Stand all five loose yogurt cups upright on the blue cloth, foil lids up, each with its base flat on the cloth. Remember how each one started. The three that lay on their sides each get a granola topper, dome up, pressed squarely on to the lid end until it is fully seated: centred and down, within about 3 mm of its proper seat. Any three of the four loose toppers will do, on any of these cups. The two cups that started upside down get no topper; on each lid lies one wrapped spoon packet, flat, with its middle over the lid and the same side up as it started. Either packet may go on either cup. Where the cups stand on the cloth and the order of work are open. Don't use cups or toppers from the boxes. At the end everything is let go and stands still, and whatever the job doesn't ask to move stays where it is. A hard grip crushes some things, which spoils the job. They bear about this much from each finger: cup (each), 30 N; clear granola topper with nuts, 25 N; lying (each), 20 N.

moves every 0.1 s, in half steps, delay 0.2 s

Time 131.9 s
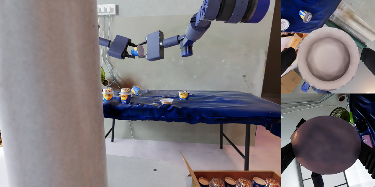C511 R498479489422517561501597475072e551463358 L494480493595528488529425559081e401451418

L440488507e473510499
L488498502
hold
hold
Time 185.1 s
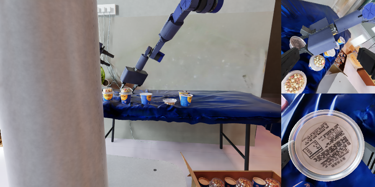C511 R478541492455583534580521556078e548444397 L459495472589542517541440431072e350462384

R502474498 L500498500487498494500
R502474498 L500500502486498492500
R502474500 L500500502486498492500
R502472500499500504500 L500500500487498494500
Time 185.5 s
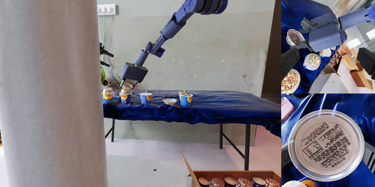C511 R478535492455583534580521556078e551446395 L459495472591539515539431439072e350462384

R502472498500500510500 L500498500489498496500
R504474497501502514500 L500498500491498496500
R506474497499502514500 L500500500491498496500
R506474497498502513500 L500500500489498496500
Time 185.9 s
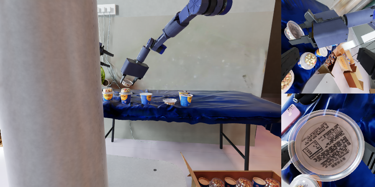C511 R478529492451581534579525556078e554448393 L459495472592537513537425446072e351462385

R504476499500502510500 L500500500491498496500
R504476499500500512500 L500498502491498496500
R504474497501500514500 L502498502491498496500
R504474497499502514500 L500500500491500496500
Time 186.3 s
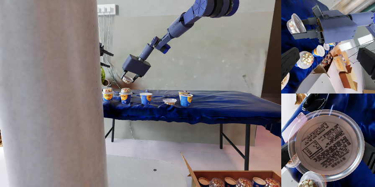C511 R479524491445577534578531555078e557451390 L459495472593535512536420451072e352462385

R504474497498502513500 L500500500491500496500
R504472499500502512500 L500498502491498496500
R504474499500502512500 L500498500491498496500
R506452497498502523500 L512478510482496491500
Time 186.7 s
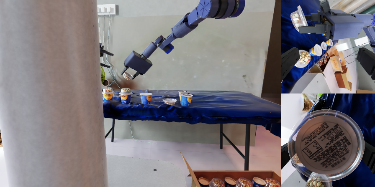C511 R479517491437570534574540554078e561453387 L459495471594532510533415458072e353463386

R507428495498502535500 L524456522473494489500
R511420496499504539500 L529446525473496487500
R511420496499504539500 L529448525475496486500
R509420494499504539500 L529448525475496486500
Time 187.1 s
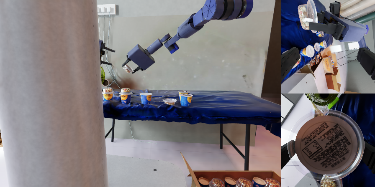C511 R480505490425556535565554553078e564455383 L462489474596527508528408473072e355463389

R509420494499504539500 L529448523473496487500
R509418494499504539500 L529446525473494487500
R509420496497504539500 L529448525473494487500
R509420496497504539500 L529450523473496487500
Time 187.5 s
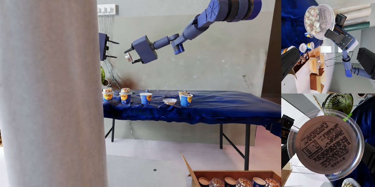C511 R483487489413532537548571551078e564458377 L468478479598519507519402494072e360462395

R509420496499504539500 L529448523475496486500
R507420495499504539500 L529448523475496486500
R509418494499504539500 L529448525473496487500
R506454497500502520500 L515470516484498493500
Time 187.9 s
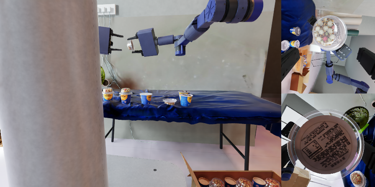C511 R485470488408506539526583549078e561459373 L474467484599510507509402515072e365462399

R500488500 L505490503
hold
hold
L507496503493498507500
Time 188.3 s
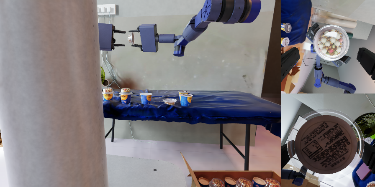C511 R486461488409494540516586549078e558460372 L477462487599506508504403524072e368461402

L513492504486498513500
L515492503484500513500
L515492505484498513500
L513494504492498510500
L509498502
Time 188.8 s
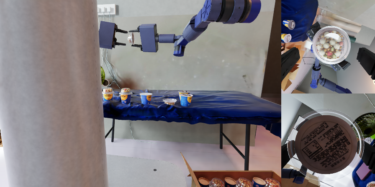C511 R486461488409494540516586549078e558460372 L480461487599515508511407536072e367461405

L506500501
L506500501
L508502501
L508502501
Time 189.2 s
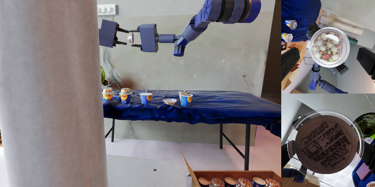C511 R486461488409494540516586549078e558460372 L481460488598518508514408538072e367460407

L508500501
L506500501
L506500501
L508502501
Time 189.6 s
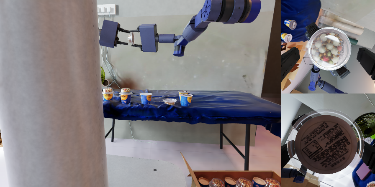C511 R486461488409494540516586549078e558460372 L483461488598518508514408538072e368460407

L508502501
L506500499
hold
hold
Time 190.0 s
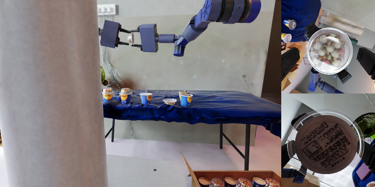C511 R486461488409494540516586549078e558460372 L484461488598518508514408538072e369460407

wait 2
L500500500500500498495
L500500500500500498495
L500500500500500500493
L500500500500500500493
L500500500500500500493
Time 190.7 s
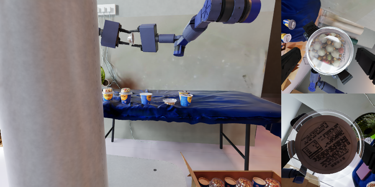C511 R486461488409494540516586549078e558460372 L485461488598518508514408537067e369460407

L500500500500500500493
L500500500500500500493
L500500500500500500493
L500502500500500500493
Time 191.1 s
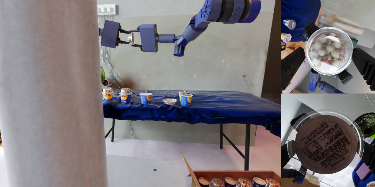C511 R486461488409494540516586549078e558460372 L485461488598518508514408538057e369460407

L500500500500500500493
L500500500500500500493
L500500500500500500495
L500500500500500500495
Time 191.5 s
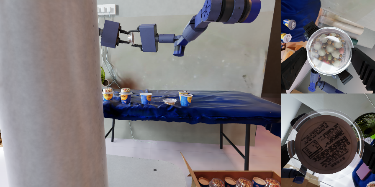C511 R486461488409494540516586549078e558460372 L485461488598518508514408538053e369460407

L500500500500500500506
hold
hold
hold
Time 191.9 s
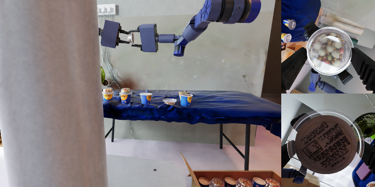C511 R486461488409494540516586549078e558460372 L485461488598518508514408538053e369460407

R500500500500500500514
R500500500500500500505
hold
hold
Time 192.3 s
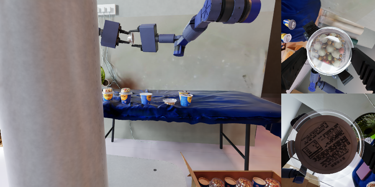C511 R486461488409494540516586549080e558460372 L485461488598518508514408538053e369460407

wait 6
R544504486e524508485
R624508457e569518455
R633508449e576518447
R564506472e538508473
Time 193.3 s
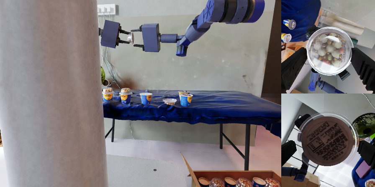C511 R493461485409493540515586549082e560460370 L485461488598518508514408538053e369460407

R515502491
hold
hold
hold
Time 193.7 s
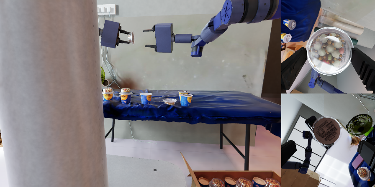C511 R506462480409494541516586549082e569462364 L485461488598518508514408538053e370460407

L506508497502502502500e502500502
L518530487508506509500e511500502
L531560470516512519500e520500498
L542584454524518528500e528500497
L548606442529522533500e534498498
L547618434534528539500e540498497
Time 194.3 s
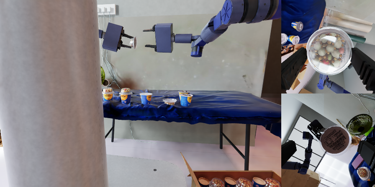C511 R506462480409494541516586549082e569462364 L489470483596527504525407528053e373460407

L545626426541536543500e546496496
L537624426545540545500e550494495
L528620430547544546500e553494492
L518610442551548545500e553492492
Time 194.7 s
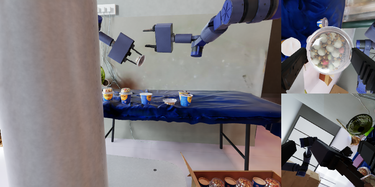C511 R506462480409494540516586549082e569462364 L499496469583556495555417492053e382459407

L511594451550548541500e551490491
L508576464548548540500e549490491
L503560475548548538500e549488491
L503542485545544534500e545488490
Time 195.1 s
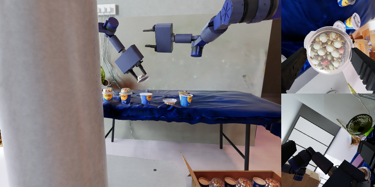C511 R506462480409494540516586549082e569462364 L502519458557582496566451444053e392457405

L501526494538538530500e539490491
L502514500531532523500e531490492
L504508501522522518500e524492496
L502504502512512510500e514494497
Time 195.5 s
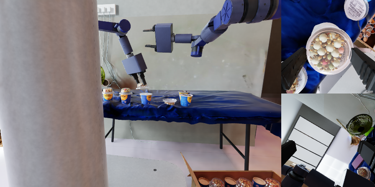C511 R506462480409494540516586549082e569462364 L502527455538592508553485417053e400455404

L502500502505504503500e504498497
hold
hold
hold
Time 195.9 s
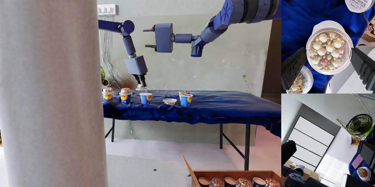C511 R506462480409494540516586549082e569462364 L503528455531594514544499410053e404454403

hold
L502500502502500498500
L505502503
L507504503502500498500
L507504503504500497500
L505504503
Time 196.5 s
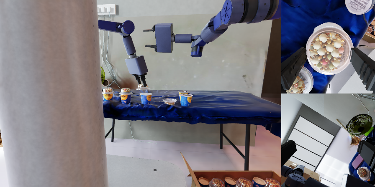C511 R506462480409494540516586549082e569462364 L503528456532594515544499410053e404454403

L505504503504502497500
L507502503
L507502503
L507504503504500497500
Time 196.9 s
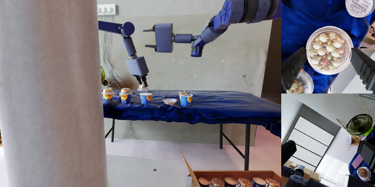C511 R506462480409494540516586549082e569462364 L505529456533593517544500410053e404454402

L507504503
L505502505
L505502503502500498500
L507504503504500497500
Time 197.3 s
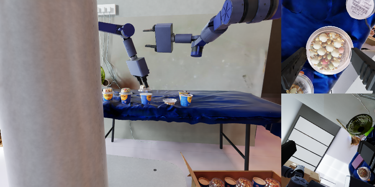C511 R506462480409494540516586549082e569462364 L506530457534592518544502410053e404454402

L507506503
L505504503504500497500
L505500503
L502506502
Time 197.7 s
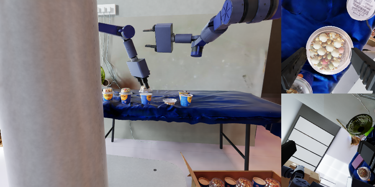C511 R506462480409494540516586549082e569462364 L507531458535591520544502410053e405454402

L500506500
L500508500
L500508500
L500508500
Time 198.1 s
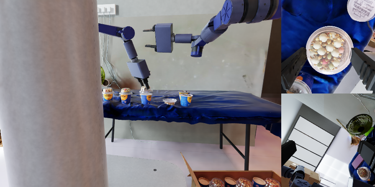C511 R506462480409494540516586549082e569462364 L507532458536591520544503410053e404454402

L500506500
L500506500
L500508500
L500508500
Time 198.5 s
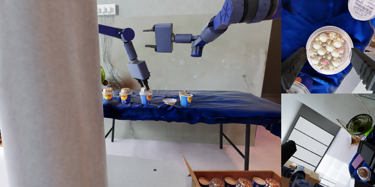C511 R506462480409494540516586549082e569462364 L507533458536591521544503410053e405454402

L502506500
L502506500
L500506500e496498509
L500504502e494500509
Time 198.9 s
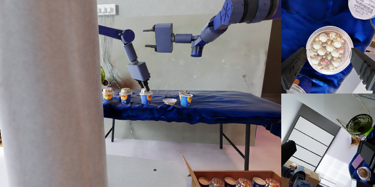C511 R506462480409494540516586549082e569462364 L507534458536591520544503410053e405454402

L498506502
L498506500
L500500500
L500500500
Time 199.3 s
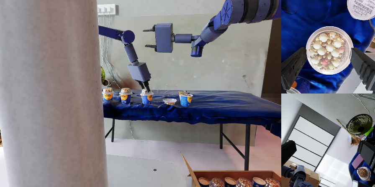C511 R506462480409494540516586549082e569462364 L508535457537591520544502410053e405454403

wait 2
L500490500
L500478500
L498488500
hold
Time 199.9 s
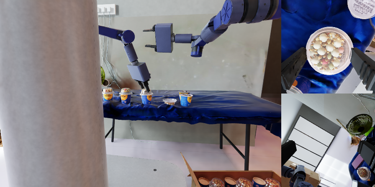C511 R506462480409494540516586549082e569462364 L508534457536591520544503410053e405454403

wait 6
L500502500
L500506500
L500506500
L500508500
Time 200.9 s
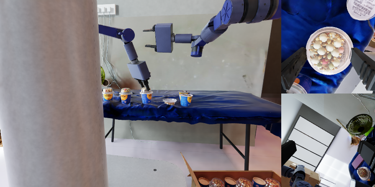C511 R506462480409494540516586549082e569462364 L508533457536591520544503410053e404454403

L500508500
L500504500
hold
hold
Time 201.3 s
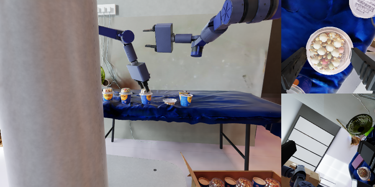C511 R506462480409494540516586549082e569462364 L507535458536591521544503410053e404454403

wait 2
L500502500500500500519
L500500500500500500519
L500500500500500500510
hold
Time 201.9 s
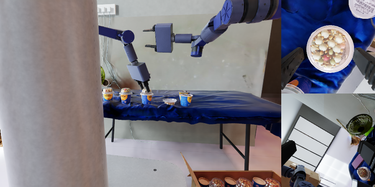C511 R506462480409494540516586549082e569462364 L507535458536591521544503410066e404454403

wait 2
L493452497
L486402492
L450412507505500485500
L419434525513500469500
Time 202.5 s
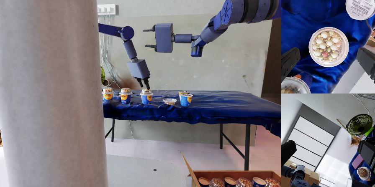C511 R506462480409494540516586549082e569462364 L507528457536591520544503410071e401455402

L440472517509500482500
L480498504
hold
hold
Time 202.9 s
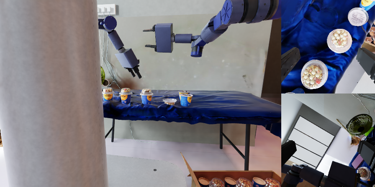C511 R506462480409494540516586549082e569462364 L496517460547584525544502410071e385460398

hold
hold
hold
hold
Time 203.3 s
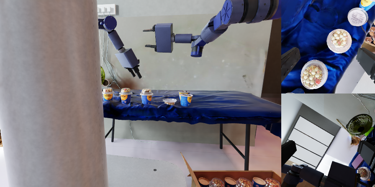C511 R506462480409494540516586549082e569462364 L496516460548584525544502410071e385460398

hold
hold
hold
hold
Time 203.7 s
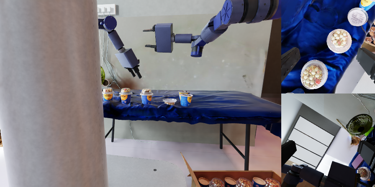C511 R506462480409494540516586549082e569462364 L496516460548584525544502410071e385460398

hold
hold
hold
hold
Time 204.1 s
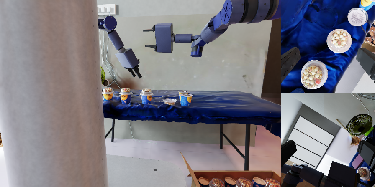C511 R506462480409494540516586549082e569462364 L496516460548584525544502410071e385460398

done
